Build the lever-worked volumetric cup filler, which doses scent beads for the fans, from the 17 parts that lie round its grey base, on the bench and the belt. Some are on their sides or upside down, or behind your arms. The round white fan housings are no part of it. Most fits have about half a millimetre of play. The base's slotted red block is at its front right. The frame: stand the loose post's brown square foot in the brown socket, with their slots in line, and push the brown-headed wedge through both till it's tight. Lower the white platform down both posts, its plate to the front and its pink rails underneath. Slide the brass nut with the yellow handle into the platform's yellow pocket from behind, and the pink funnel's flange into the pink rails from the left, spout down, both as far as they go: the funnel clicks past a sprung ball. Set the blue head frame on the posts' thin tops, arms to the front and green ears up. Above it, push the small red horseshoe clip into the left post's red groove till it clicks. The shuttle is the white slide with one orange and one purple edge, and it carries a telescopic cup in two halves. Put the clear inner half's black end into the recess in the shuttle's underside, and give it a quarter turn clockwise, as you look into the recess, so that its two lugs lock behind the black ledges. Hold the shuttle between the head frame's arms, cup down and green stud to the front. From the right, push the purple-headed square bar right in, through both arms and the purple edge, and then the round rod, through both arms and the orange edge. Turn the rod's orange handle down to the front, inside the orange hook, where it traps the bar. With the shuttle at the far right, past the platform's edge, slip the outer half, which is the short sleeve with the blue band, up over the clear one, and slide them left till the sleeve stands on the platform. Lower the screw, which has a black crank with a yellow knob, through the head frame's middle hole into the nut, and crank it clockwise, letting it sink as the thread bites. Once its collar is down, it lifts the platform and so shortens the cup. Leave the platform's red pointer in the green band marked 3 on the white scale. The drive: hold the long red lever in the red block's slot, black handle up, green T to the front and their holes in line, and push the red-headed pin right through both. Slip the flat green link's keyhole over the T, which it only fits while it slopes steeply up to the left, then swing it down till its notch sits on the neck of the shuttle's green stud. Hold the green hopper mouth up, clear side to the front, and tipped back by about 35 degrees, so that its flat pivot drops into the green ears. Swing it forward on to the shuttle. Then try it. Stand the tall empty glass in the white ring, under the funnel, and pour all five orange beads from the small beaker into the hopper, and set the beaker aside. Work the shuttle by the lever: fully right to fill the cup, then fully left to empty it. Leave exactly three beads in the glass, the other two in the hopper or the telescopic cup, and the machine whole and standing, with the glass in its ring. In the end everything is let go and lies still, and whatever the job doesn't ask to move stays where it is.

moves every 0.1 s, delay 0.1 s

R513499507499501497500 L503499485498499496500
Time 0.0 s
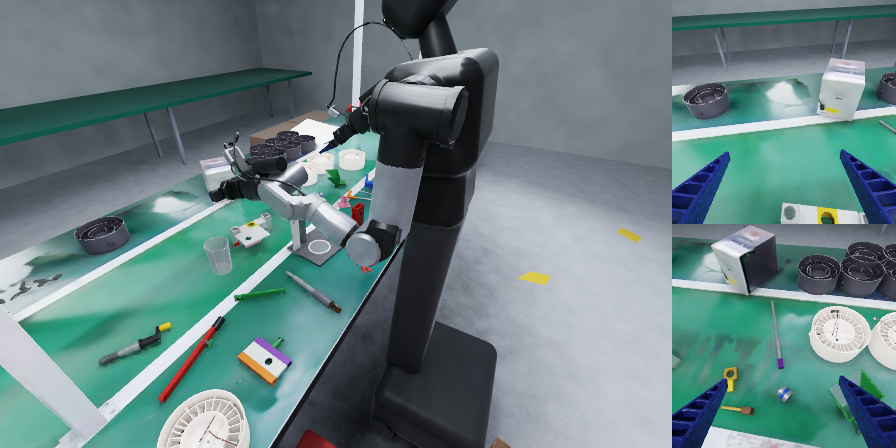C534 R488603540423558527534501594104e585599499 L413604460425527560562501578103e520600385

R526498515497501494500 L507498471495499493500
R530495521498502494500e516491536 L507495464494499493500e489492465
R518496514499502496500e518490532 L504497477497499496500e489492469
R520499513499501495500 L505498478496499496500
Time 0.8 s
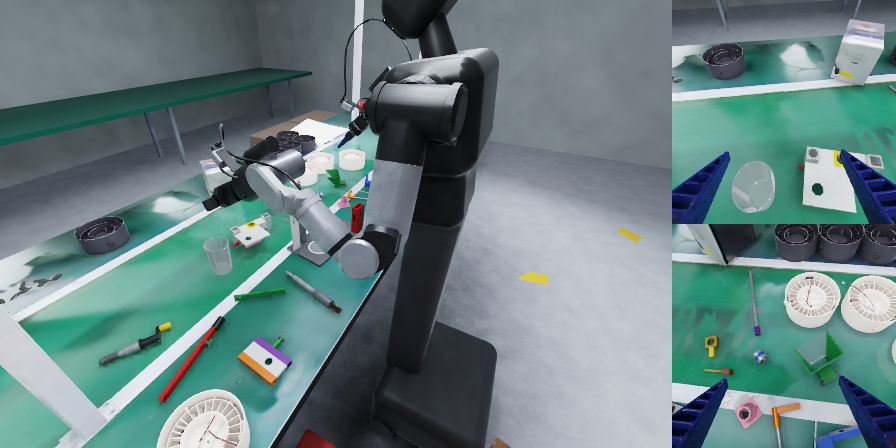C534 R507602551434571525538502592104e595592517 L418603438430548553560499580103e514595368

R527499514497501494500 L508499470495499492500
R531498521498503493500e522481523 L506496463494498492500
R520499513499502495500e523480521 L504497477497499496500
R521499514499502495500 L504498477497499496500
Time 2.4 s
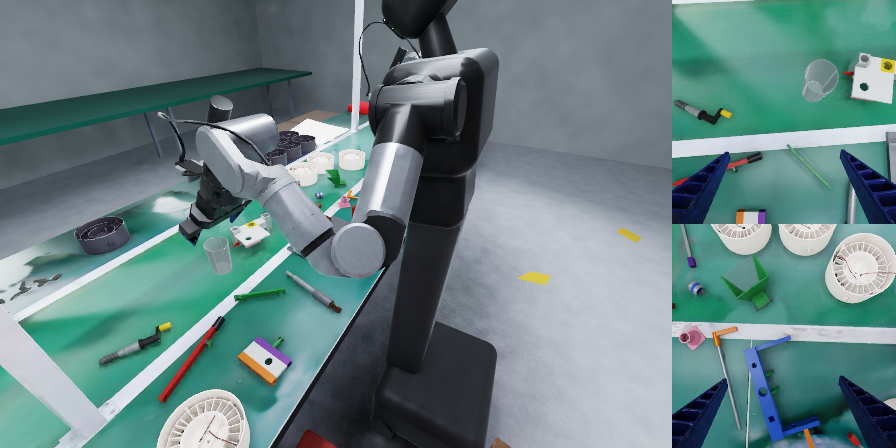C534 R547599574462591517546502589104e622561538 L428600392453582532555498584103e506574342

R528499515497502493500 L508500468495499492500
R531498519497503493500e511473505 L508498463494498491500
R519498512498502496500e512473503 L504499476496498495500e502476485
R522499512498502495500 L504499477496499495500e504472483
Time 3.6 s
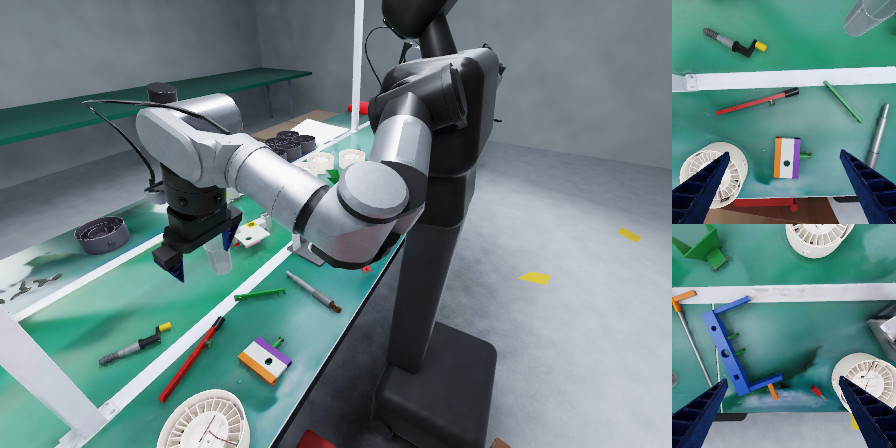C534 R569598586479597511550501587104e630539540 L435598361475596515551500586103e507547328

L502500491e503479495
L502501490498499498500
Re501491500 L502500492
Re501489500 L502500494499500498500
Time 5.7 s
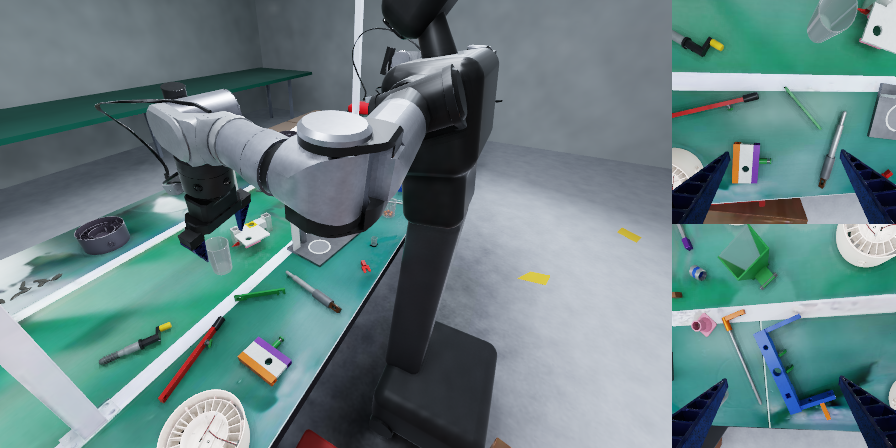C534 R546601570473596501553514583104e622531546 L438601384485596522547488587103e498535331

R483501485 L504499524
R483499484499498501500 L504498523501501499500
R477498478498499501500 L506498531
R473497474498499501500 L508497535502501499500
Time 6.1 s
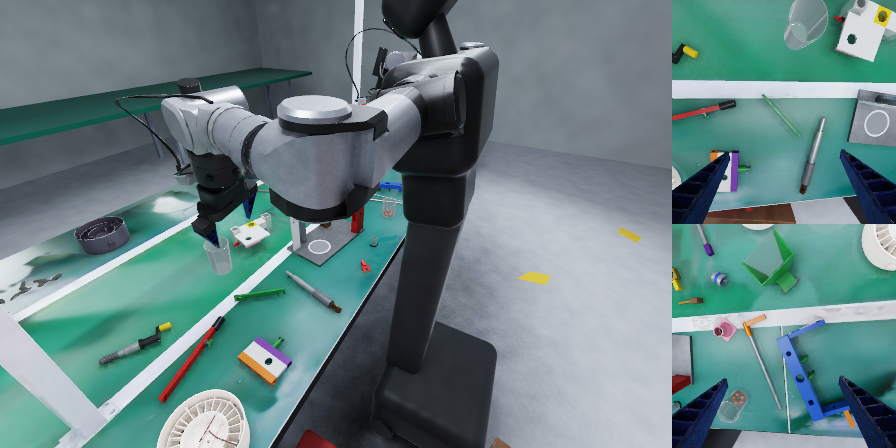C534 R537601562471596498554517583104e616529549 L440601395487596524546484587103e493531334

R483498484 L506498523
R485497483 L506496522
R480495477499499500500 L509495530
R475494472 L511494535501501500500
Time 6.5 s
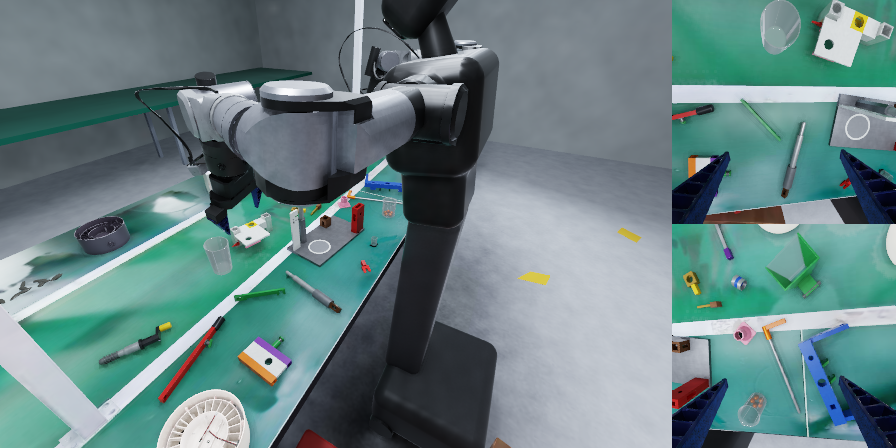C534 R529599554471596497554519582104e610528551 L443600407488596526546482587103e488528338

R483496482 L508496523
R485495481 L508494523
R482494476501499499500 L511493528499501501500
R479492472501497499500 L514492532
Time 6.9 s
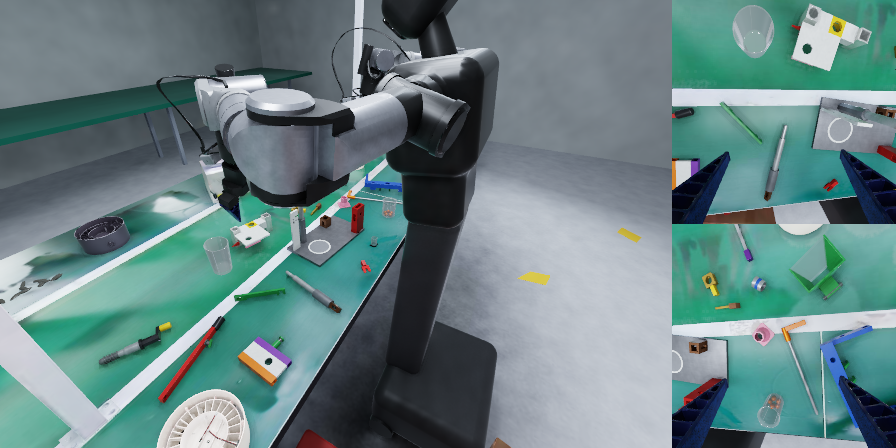C534 R522597546471596496554519582104e602533553 L447598417488596526546482587103e482532343

R485494480 L509494522
R488495484502499500500 L508494518499501501500
R490495484 L508494517
R490495484502498500500 L508494516
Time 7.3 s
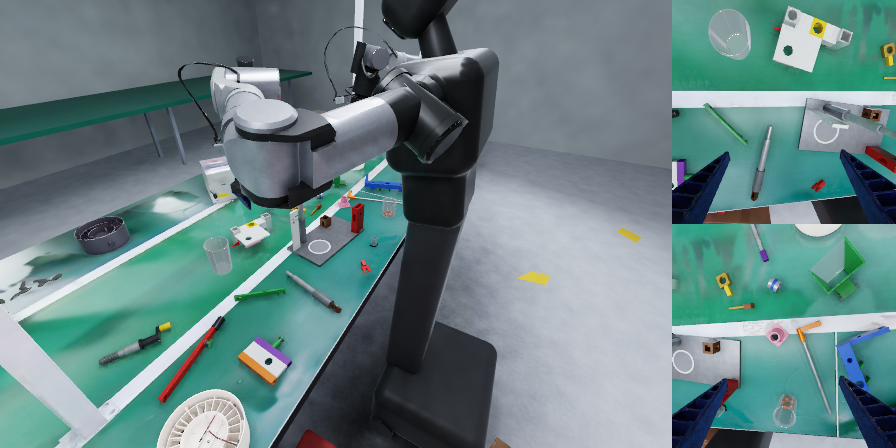C534 R516595538472596498553517583104e593537555 L451595427488596525547483587103e477537350

R492496488 L506496512499500501500
R494497490 L505497510
R495498492e493493501 L504497509
R496498493e494491501 L503497507e497493504
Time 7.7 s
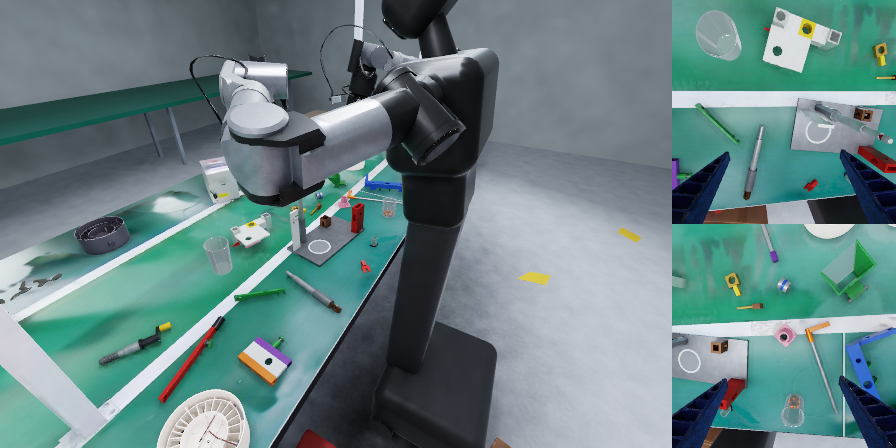C534 R513593533472596499552516584104e588538555 L454594431487596524547484587103e474538354

R497498495502499500500 L503498506e497491503
R497498495 L502498505499501501500
R497499494 L503498506
R497499494 L503498506
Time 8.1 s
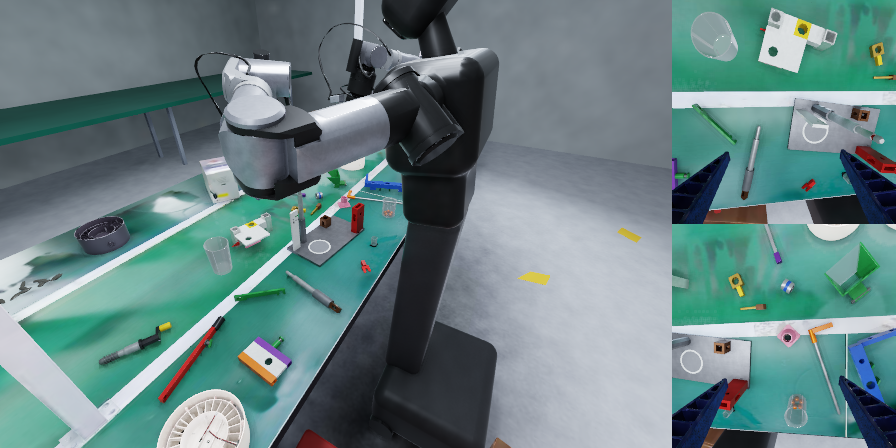C534 R511592531472596500552515584104e586536555 L455593434487596523547485587103e472536356

R498499496e496494500 L502498503
R499499498e498493500 Le500495499
hold
hold
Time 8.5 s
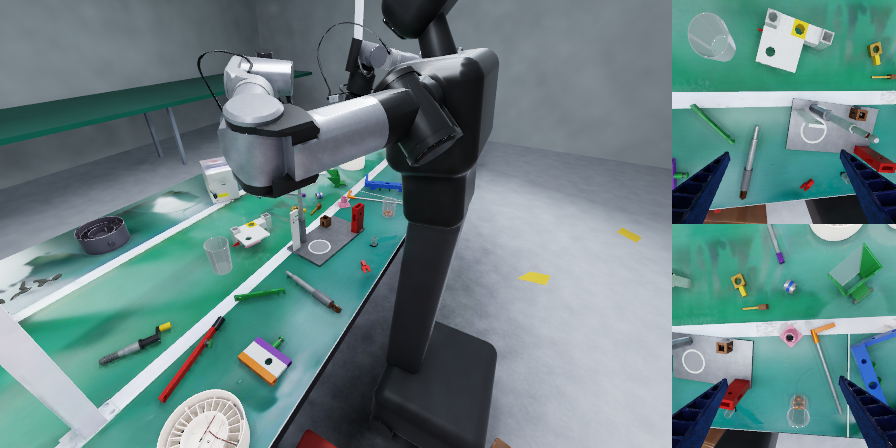C534 R511592530472596500552515584104e585535555 L456593434487596523547486587103e472536357

hold
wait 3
L507512493496501500500
L514523486492502498500
L518528482491503497500
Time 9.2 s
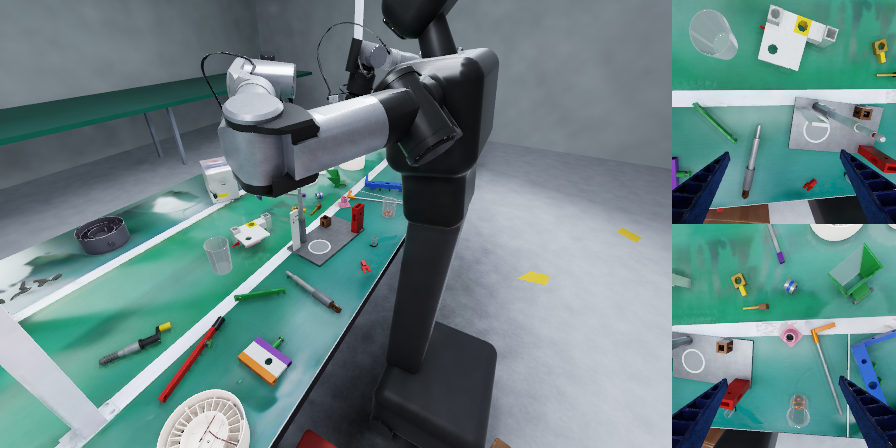C534 R511592530472596500552515584104e585535555 L458597432488598518549490587103e472537357

L517528482491503497482
L518528482490504497482
L517527482490503497490e499502503
L517528482491503497480e499501503
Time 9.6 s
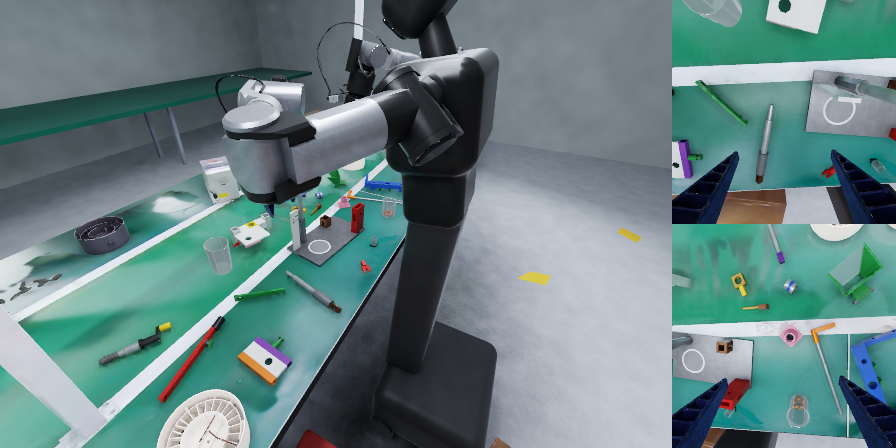C534 R511592530472596500552515584104e585535555 L465607425492599507552498585086e472540358

L516527482491504498481
L518526483491504498491
L518527482490503497481
L518528482490503497482
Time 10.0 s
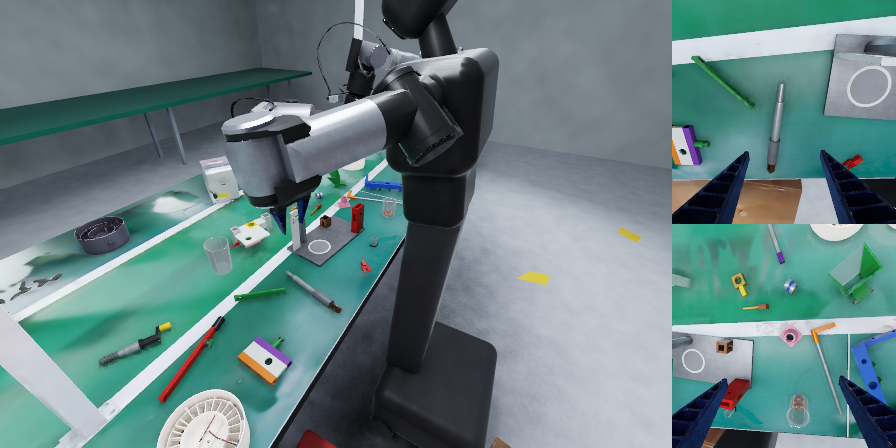C534 R511592530472596500552515584104e585535555 L471618418495600494556508582063e471543360

L517528482491503497491e498507508
L517527481491503497488e497505508
L514526482491503498488
L516525483491503497494
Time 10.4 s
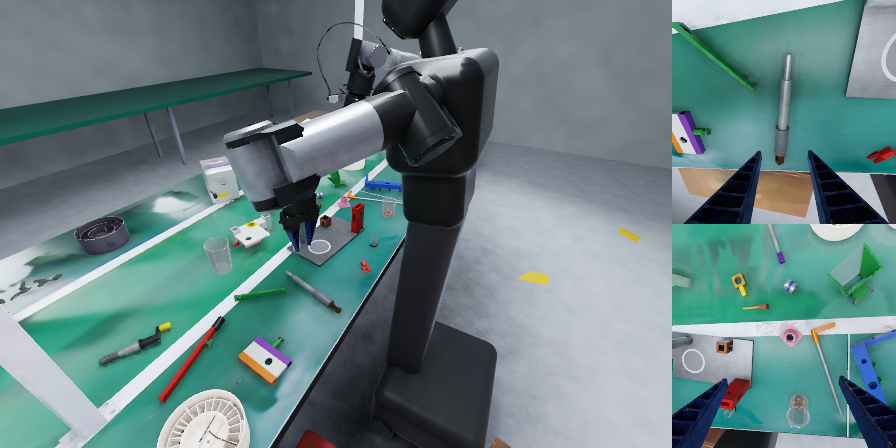C534 R511592530472596500552515584104e585535555 L478629411498598481560516578042e470547363

L515525483492502497500
L512523485493502498500e499507509
L510519487494502499500e497503510
L505513492496501500500
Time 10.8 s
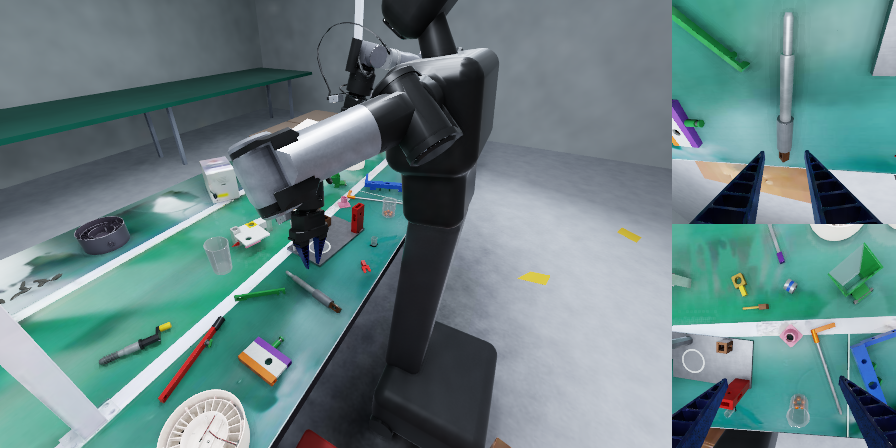C534 R511592530472596500552515584104e585535555 L484639404500596471564522574039e471552367

L505511494497501499500
L504510495497501499500
L504509494
L502508495e497497505
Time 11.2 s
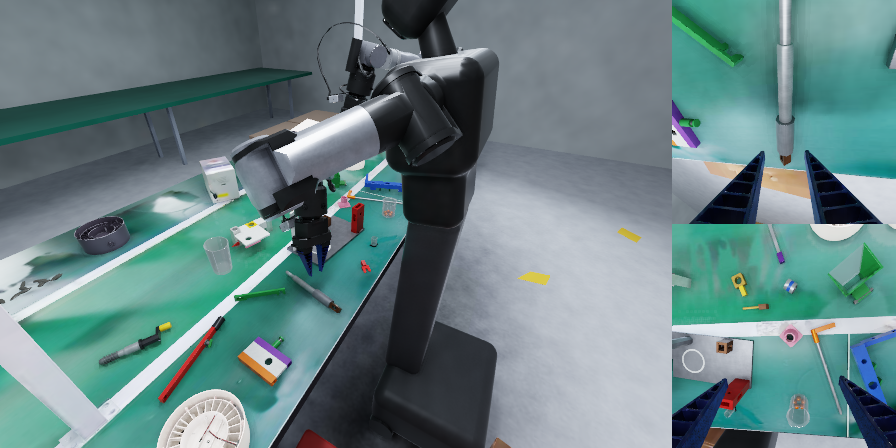C534 R511592530472596500552515584104e585535555 L486643402501594467565525572039e470554369

L503507495498500500500e496495506
L500505496
L502506497498501499500
L502506497
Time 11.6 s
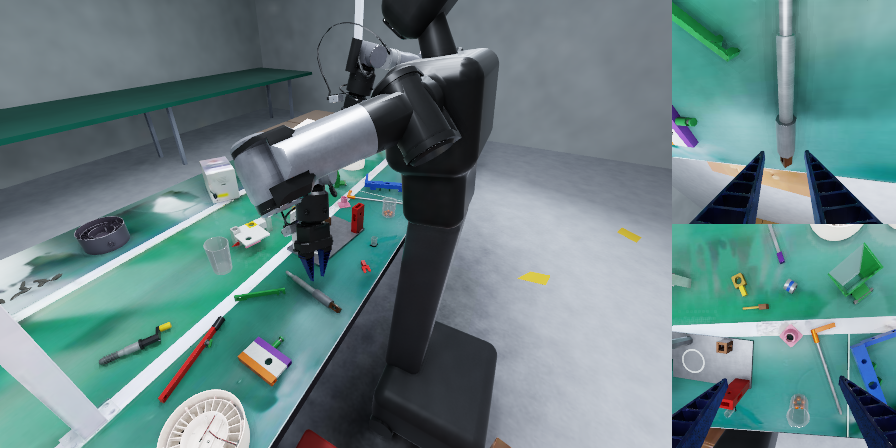C534 R511592530472596500552515584104e585535555 L487646400501593465565526571039e470554370

L501504498
L500502499
hold
hold
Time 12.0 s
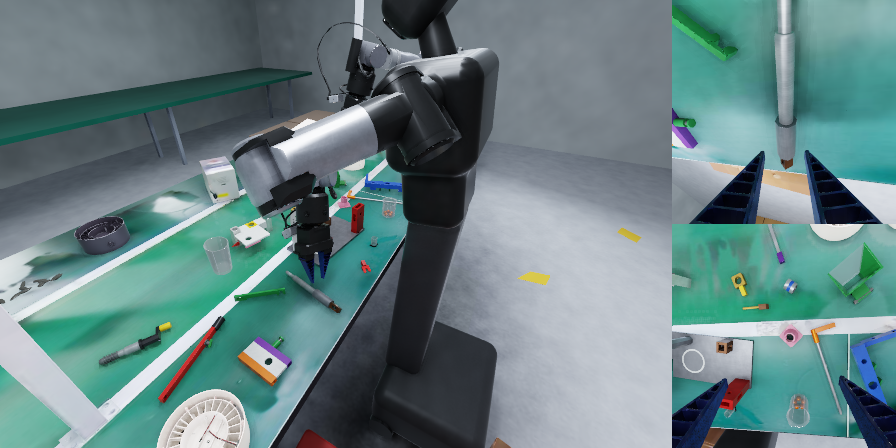C534 R511592530472596500552515584104e585535555 L487647400501593464566527571039e470555371

L500509496
L500515494
L502515493500501500500
L501509496
L501507496
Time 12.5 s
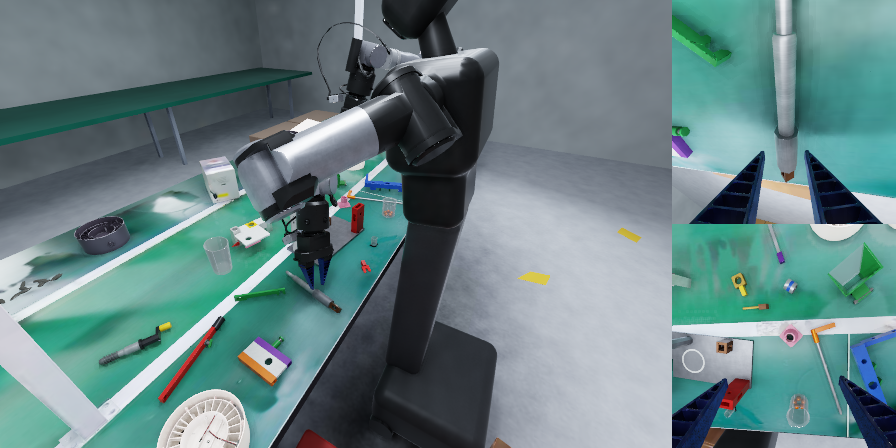C534 R511592530472596500552515584104e585535555 L487652398501593464566526570039e471556370

L500508497
L501508497
L501507497
L500507497
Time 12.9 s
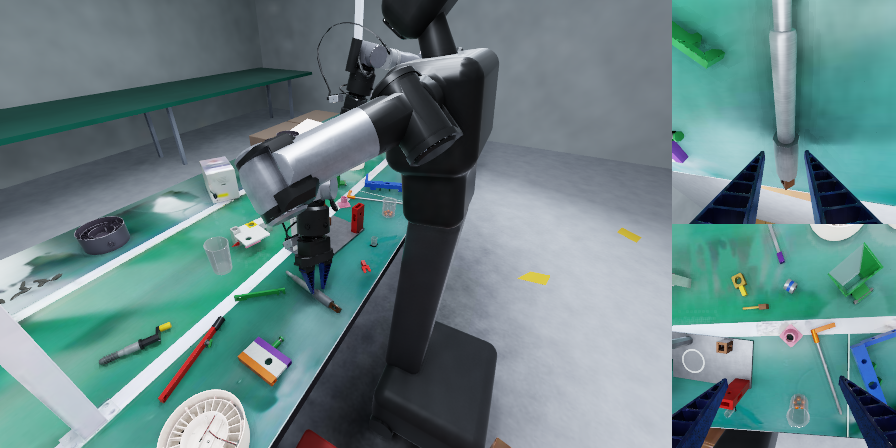C534 R511592530472596500552515584104e585535555 L487655397501593464566526570039e472558369

L500504498
L501503498
L501505498
L501504498500500500462
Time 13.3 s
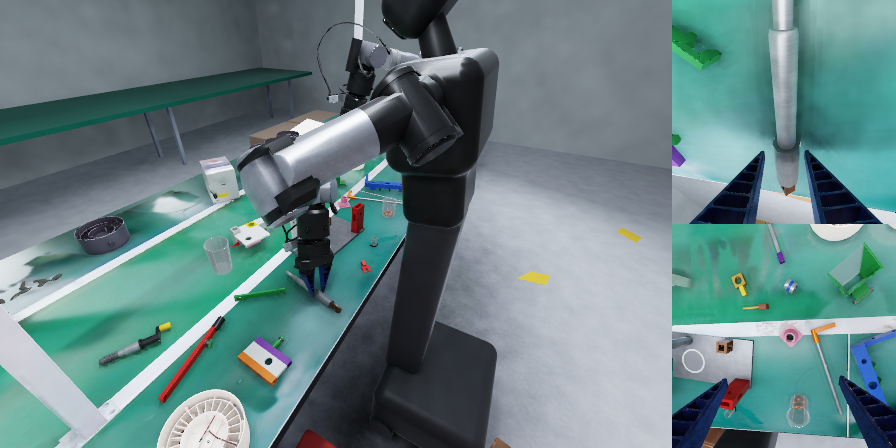C534 R511592530472596500552515584104e585535555 L487657396501593464566526570039e472558369

L500501499500500500462
L500500500500500500476
L500500500500500500476
L500500500500500500476
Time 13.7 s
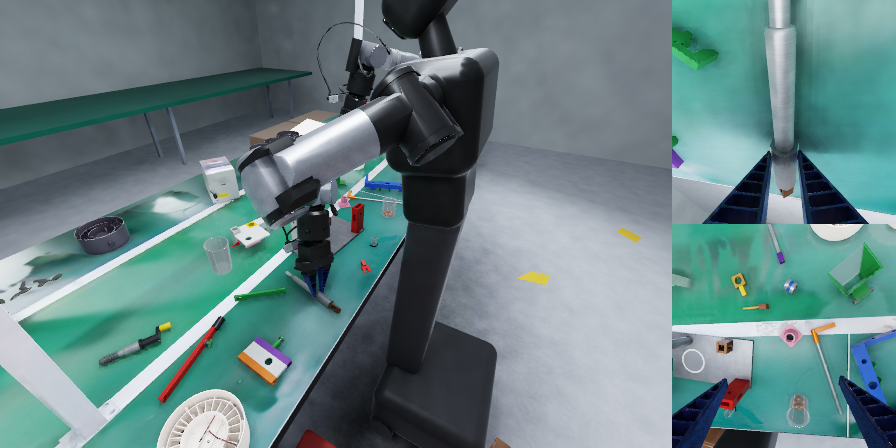C534 R511592530472596500552515584104e586536555 L487657396501593464566526570026e472558369

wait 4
R500507492493500502500 L502490504501501499490
R499514483486500505500 L504480510503503499490
R501517483484501506500 L504477519506505499490
R501517483484501506500 L507479524508506498490
R502516484485501505500 L509482529510508497490
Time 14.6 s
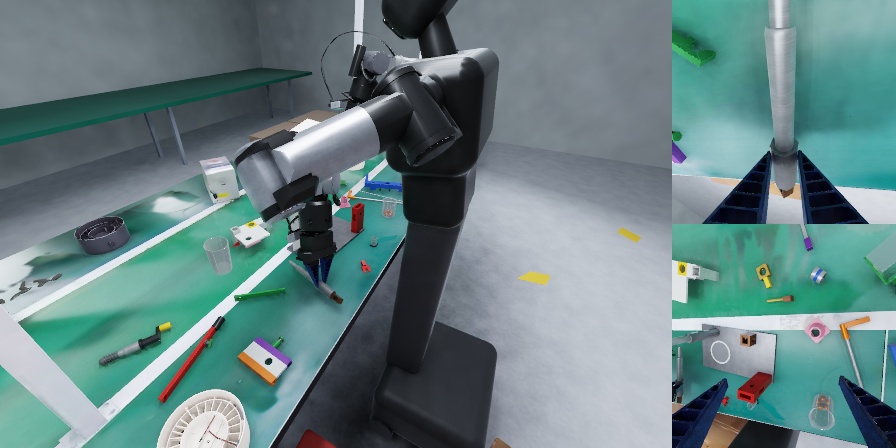C534 R510598521464591478548538579104e594538554 L490649402501596471571520568026e471555369

R501515485485502505500 L511485532511509497490
R501510491490502504500 L508490524508506498490
R501510491491501503500 L508492524509506498490
R499511487488500505500 L510492531512507498490
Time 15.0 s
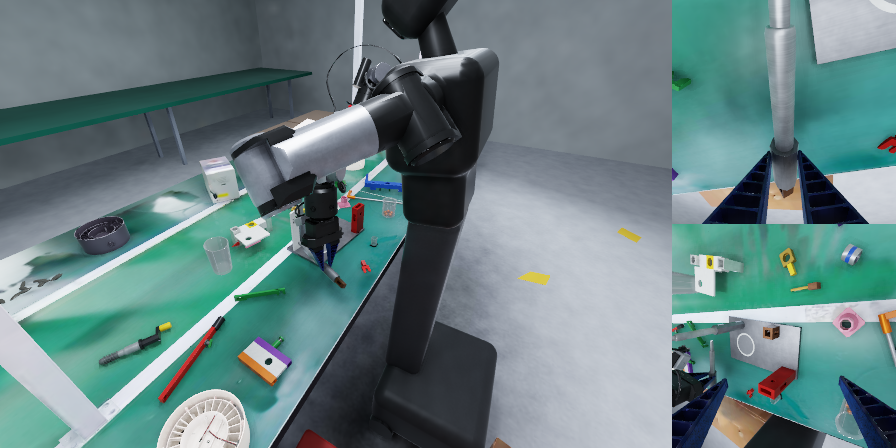C534 R510602516458584465547553571104e600542553 L494645412503598483578509563026e470553370

R500512489489501503500 L508493528510506499490
R501512490489502503500 L507493528511505500490
R499511487488501505500 L508492534513506500490
R501511490490501503500e509524490 L507493527511505499490
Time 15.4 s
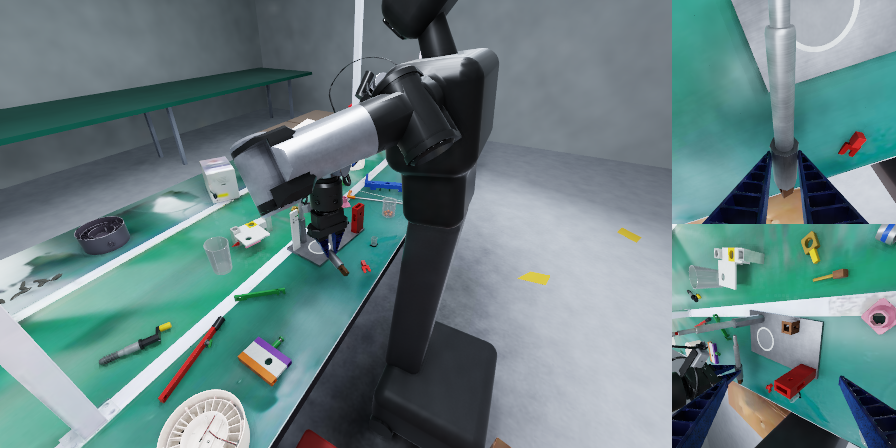C534 R510606511453574452542567561104e604549550 L497643424503600499583498556026e470554370

R500511489489501504500e508527488 L506493527512504501490e504507496
R499512486486501506500 L504492532514504502490e505508495
R500511491490502503500 L506493525511503501490
R500512491490502503500 L501493525512502503490
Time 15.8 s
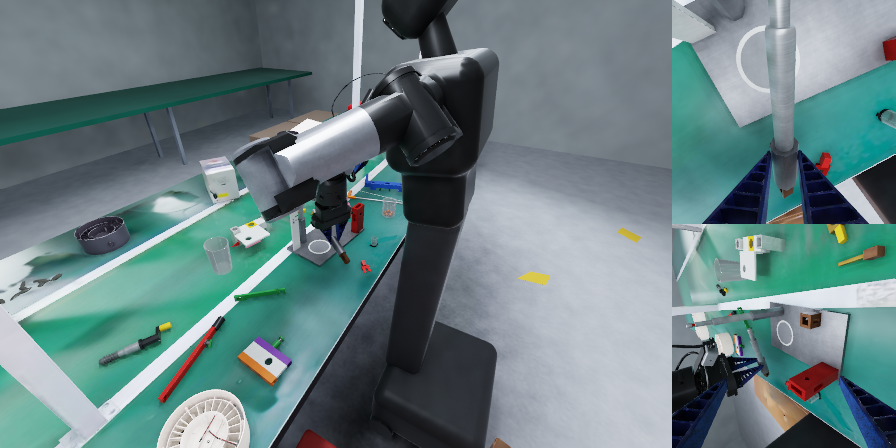C534 R510611505448561441538579549104e608560545 L499640436502599517586490550026e471556369

R499513485486500506500 L500491532515503504490
R501512490489501503500 L501493521510502502490
R501512490489501502500 L499493521510503504490
R500514485486501505500 L494491530515504507490
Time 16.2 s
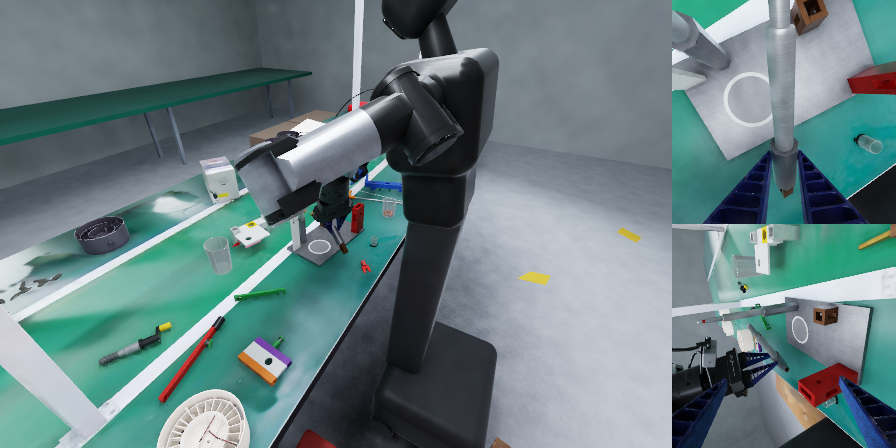C534 R509615499444545431531589533104e609569539 L498637449496593536589487544026e472557367

R501512490490501502500 L495490531516504507490
R501505499497501500500 L494490528515504508490
L494489527515505509490
L494489526515505509490
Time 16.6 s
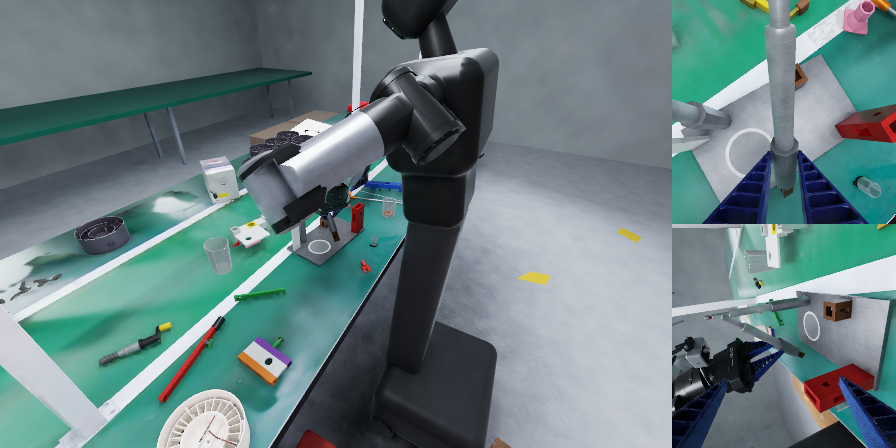C534 R509618497442538428529592525104e608574536 L494632460489583555593489536026e475560365

L495489525515505509490e514515489
L495489524515504509490e516518490
L496488524515501508490
L497487523515500508490
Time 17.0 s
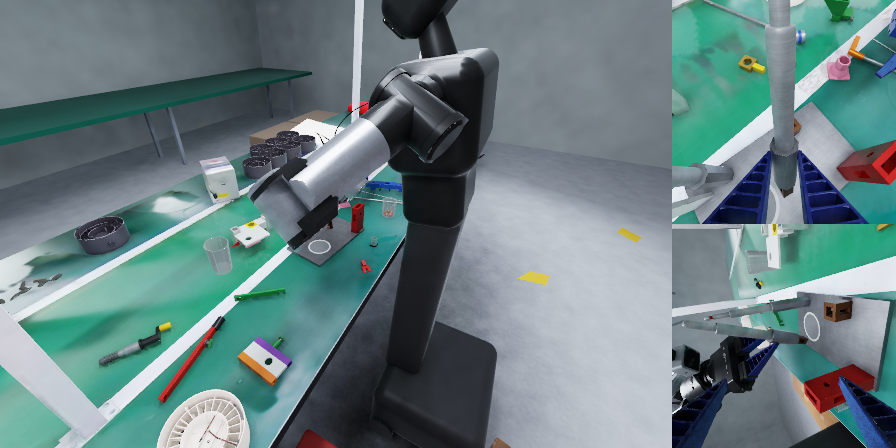C534 R509618497442538428529592525104e608575536 L492627471482565573596495528026e480566361

L499487521515499508490
L499490517514497507490
L501495510509498503490
L500498508508497503490
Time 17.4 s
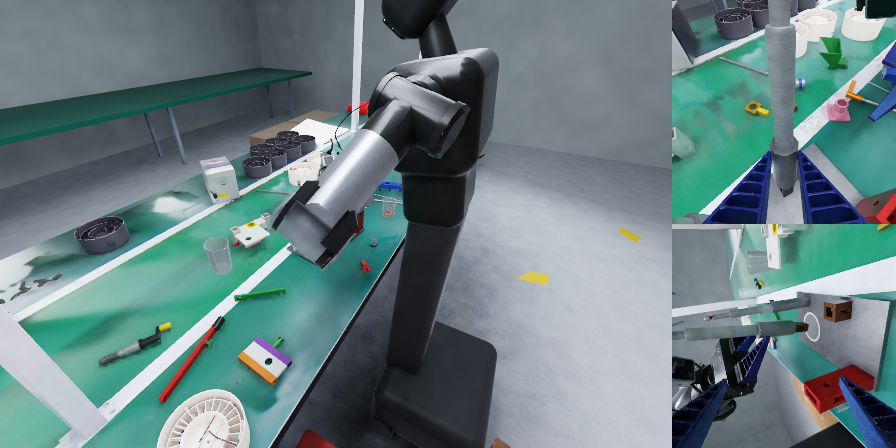C534 R509618497442538428529592525104e608575535 L491622480474546585596500529026e490577359

L498494511512495505490
L501499506508497502490
L499505503505497501490
L497503505507496502490
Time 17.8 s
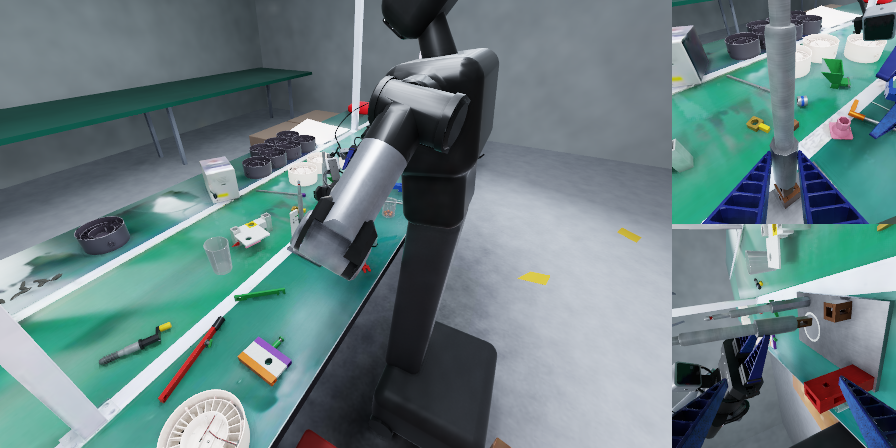C534 R509618497442538428529592525104e608575535 L491620483468534589594501533026e498582358

L500505503504497501490
L499505501502498501490e515507499
L499504501
L499507500501499500490
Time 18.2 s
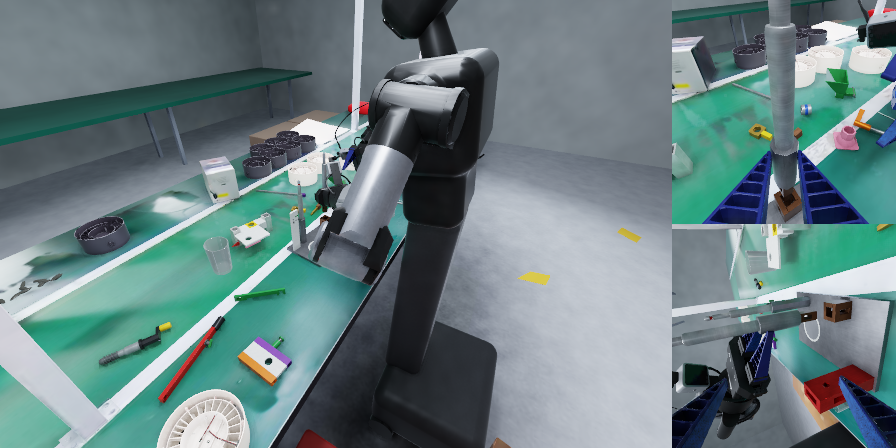C534 R509618497442538428529592525104e608575535 L491623484465528589593501537026e506587358

L499505501502499500490
L500505501
L499503501501499500490
Le506502500
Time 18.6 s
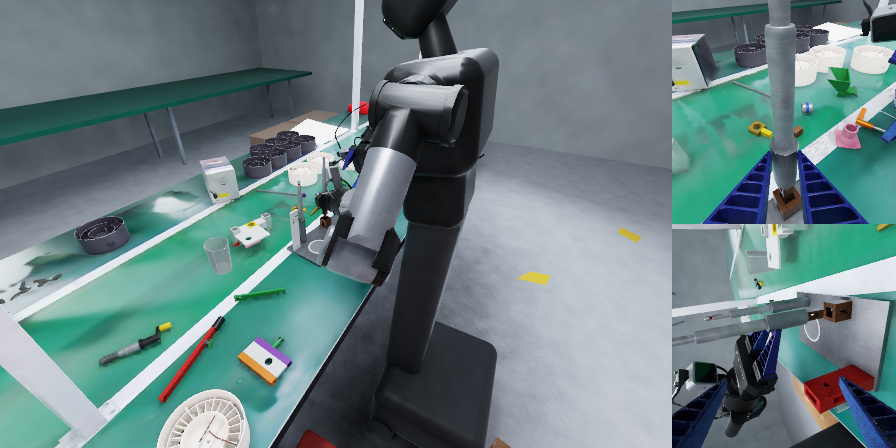C534 R509618497442538428529592525104e608575535 L490625484464526589593500538026e509588357

hold
hold
hold
hold
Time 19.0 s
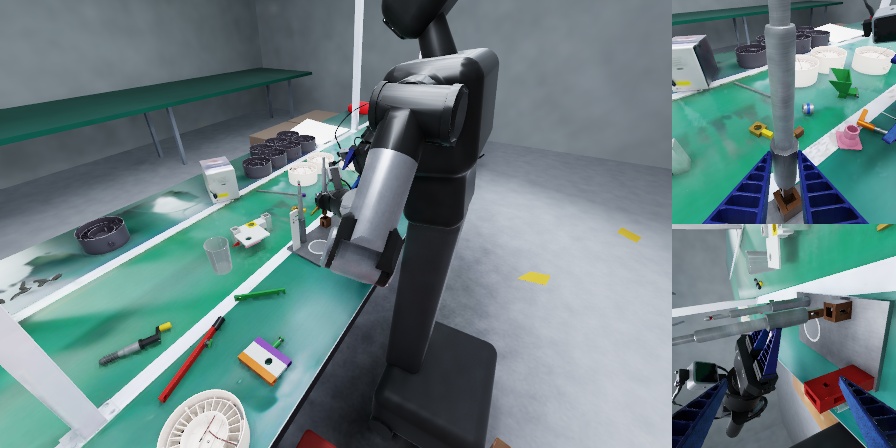C534 R509618497442538428529592525104e608575535 L490625484463526589593500538026e510588357

L501502499
L502504499
L501505498
L501504499
L501503499
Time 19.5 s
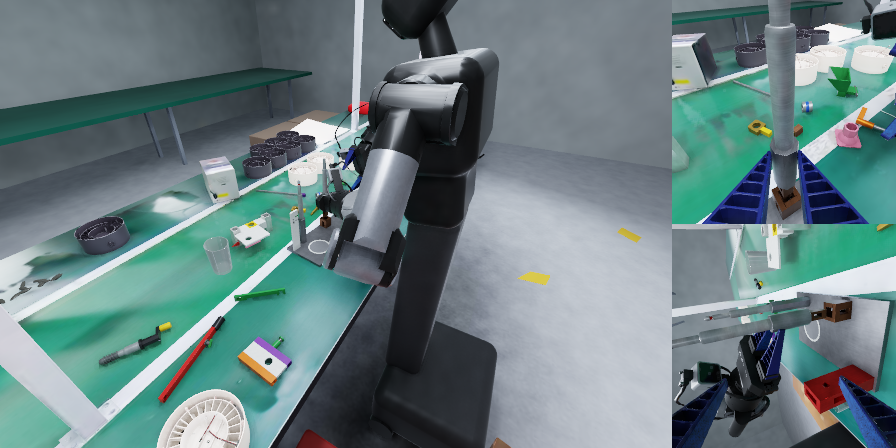C534 R509618497442538428529592525104e608575535 L491626484463526589593500538026e511589357

hold
hold
hold
L499502500
L499504500
